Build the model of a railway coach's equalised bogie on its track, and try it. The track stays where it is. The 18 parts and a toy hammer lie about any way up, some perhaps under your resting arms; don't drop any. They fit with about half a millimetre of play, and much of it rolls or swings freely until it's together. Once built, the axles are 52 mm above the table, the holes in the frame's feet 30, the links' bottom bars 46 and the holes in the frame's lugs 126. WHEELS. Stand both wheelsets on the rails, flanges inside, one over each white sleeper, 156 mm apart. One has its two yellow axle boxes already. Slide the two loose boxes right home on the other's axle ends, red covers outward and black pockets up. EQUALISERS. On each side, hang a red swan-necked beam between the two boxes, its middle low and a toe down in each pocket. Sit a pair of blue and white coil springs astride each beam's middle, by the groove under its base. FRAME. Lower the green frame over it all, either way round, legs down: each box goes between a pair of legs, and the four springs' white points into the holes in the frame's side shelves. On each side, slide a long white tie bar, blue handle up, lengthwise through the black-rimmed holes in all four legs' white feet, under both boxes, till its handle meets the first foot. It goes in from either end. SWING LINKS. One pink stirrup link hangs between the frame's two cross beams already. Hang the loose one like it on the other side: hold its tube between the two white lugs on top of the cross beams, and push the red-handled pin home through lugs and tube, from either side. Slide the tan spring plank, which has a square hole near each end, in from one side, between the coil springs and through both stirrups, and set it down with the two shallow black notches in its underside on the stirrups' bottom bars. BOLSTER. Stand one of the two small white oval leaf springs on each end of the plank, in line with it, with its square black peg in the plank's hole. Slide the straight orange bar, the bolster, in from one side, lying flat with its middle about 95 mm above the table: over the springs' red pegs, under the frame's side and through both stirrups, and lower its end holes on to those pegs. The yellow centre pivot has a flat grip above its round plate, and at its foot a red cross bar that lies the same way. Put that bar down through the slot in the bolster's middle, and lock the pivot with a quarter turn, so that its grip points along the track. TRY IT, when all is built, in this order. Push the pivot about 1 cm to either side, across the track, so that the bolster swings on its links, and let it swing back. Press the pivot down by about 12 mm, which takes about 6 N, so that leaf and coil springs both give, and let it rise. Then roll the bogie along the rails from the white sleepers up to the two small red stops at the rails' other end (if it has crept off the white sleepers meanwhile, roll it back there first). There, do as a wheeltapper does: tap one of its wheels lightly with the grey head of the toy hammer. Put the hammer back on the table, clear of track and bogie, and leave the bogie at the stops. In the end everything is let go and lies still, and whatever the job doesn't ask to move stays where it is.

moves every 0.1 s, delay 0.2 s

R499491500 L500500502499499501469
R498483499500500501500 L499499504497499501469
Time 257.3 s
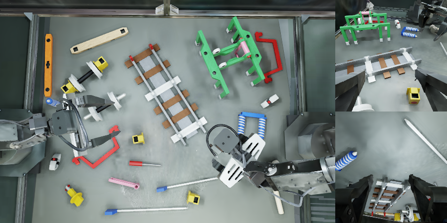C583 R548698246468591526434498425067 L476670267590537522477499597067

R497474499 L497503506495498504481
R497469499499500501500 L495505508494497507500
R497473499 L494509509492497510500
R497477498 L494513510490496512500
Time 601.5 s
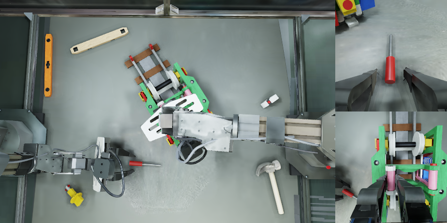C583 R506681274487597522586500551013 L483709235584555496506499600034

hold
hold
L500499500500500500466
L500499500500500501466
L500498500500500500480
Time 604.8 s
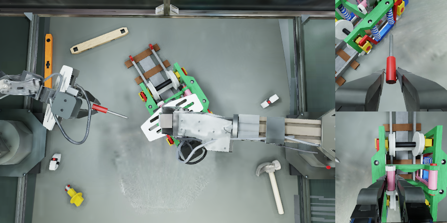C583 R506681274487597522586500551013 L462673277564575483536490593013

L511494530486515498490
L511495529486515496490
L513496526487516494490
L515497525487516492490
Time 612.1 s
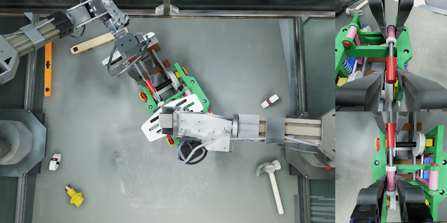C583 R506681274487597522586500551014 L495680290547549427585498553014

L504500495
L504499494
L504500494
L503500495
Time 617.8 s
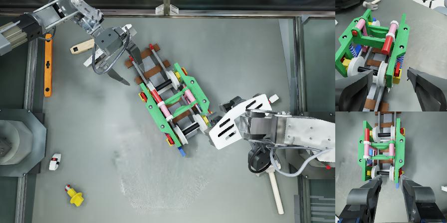C583 R536660270468592522583516554033 L486675294559552439571501570045

R501509497
R501509497
R501509497
R501509498
R500508498
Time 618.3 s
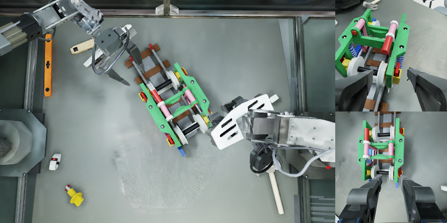C583 R537661270469592522583515554033 L486675294559552439572501570045

R499506498
R499504499
R500502500
hold
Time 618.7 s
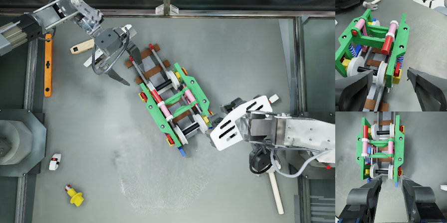C583 R537662270470593522583514555033 L486675294559552439572501570045

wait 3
L496502505500496501500
L486507520501486501500
L471516540501472502500
L453524557502460503500
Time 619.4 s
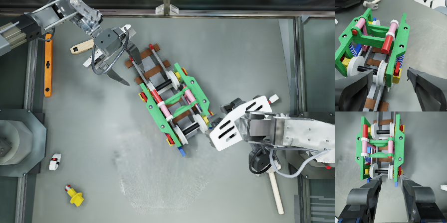C583 R537662270470593522583514555033 L484676295562553442568501574045

L433533563503452506500
L417539558502448509500
L408542544501449512500
L410541527499454512500
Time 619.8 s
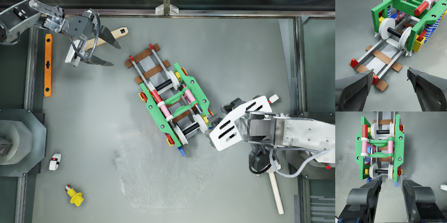C583 R537662270470593522583514555033 L463686316580558485519499598045

L423536512498463511500
L449526502498476508500
L475515498498489505500
L493508496498497502500
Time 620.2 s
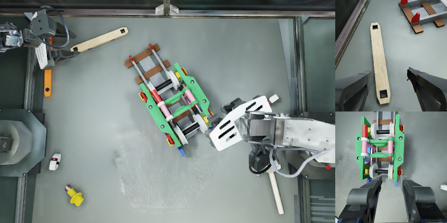C583 R537662270470593522583514555033 L435697324569568524470498595045

L499506497
L500505498
L500506497
L500506497
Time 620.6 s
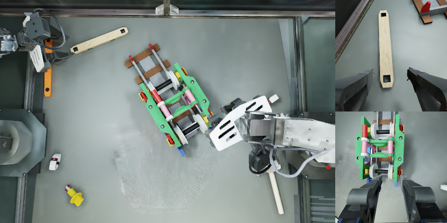C583 R537662270470593522583514555033 L434698324568569524468498595045

L500505498
L500505498
L500503499
hold
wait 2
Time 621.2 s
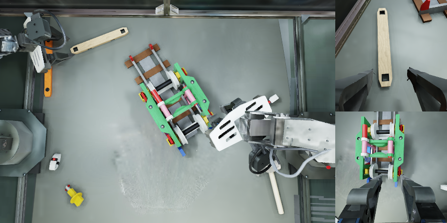C583 R537662270470593522583514555033 L434699324568570523469499595045

hold
L498507502499498500500
L496514504499496501500
L496516506500495501500
L497515505501495501500
L499512504501496501500
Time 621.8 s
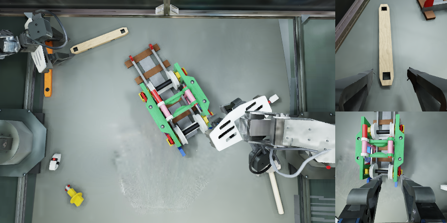C583 R537662270470593522583514555033 L433703325566570526464499593045

L501510502
L503509501
L504509500
L503507500
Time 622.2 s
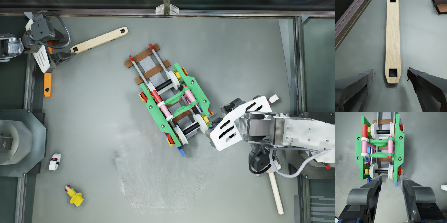C583 R537662270470593522583514555033 L432706327565571528461498592045

L504506501
L504505501
L503503500
L502501500
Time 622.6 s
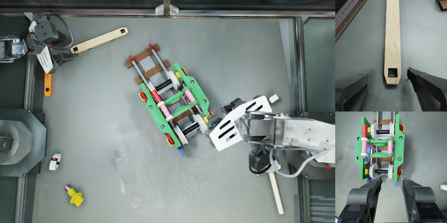C583 R537662270470593522583514555033 L433709327564571528461499592045

L502500500
L502499500
L503499500
L502499500
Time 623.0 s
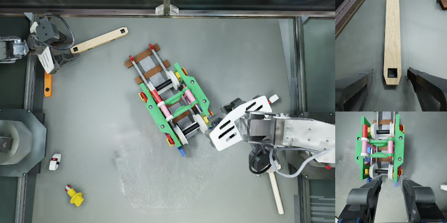C583 R537662270470593522583514555033 L433710327565571528461499592045

L501499501
hold
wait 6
L500499501501500500460
L500499500501500500460
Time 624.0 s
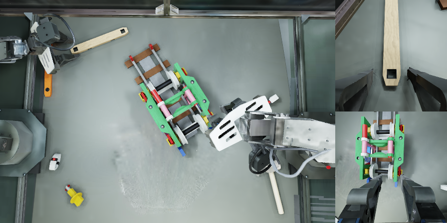C583 R537662270470593522583514555033 L433710327565571528462499592045

L500499500500499499469
L501499500500499499476
L500500500500500500476
L500500499500500500476
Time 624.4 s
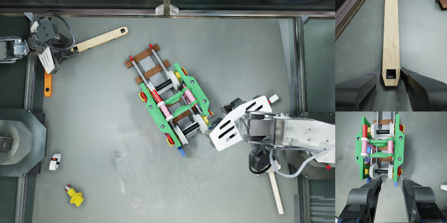C583 R537662270470593522583514555033 L434709327565571528462498592025

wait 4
L500490500501500500490
L500481502502500500490
L501471494504498500490
L501466487506497500490
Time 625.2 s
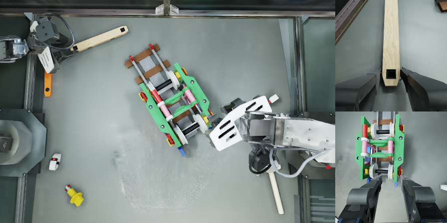C583 R537662270470593522583514555033 L434706327565570529461497592025

L505465474507494499490
L507466466507491499490
L509475461505490497490
L509484462504491496490
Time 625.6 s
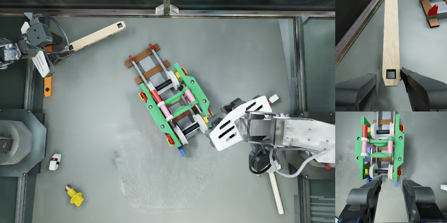C583 R537662270470593522583514555033 L435693320563566540455490589025

L507490464502491496490
L507493464501493495490
L507495462499495494490
L508496462499496493490
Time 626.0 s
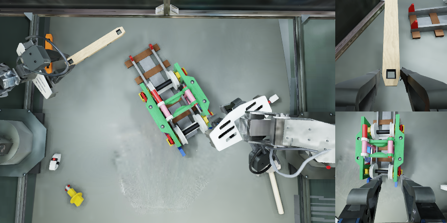C583 R537662270470593522583514555033 L439687306563560549447488584025

L508497462498498492490
L508499461496500492490
L508500462495501492490
L509501462493503493490
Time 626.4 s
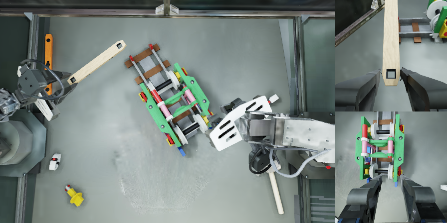C583 R537662270470593522583514555033 L443684292569553550444496582025

L509501461492504494490
L508502463491504494490
L510501462491505497490
L511499464492505499490
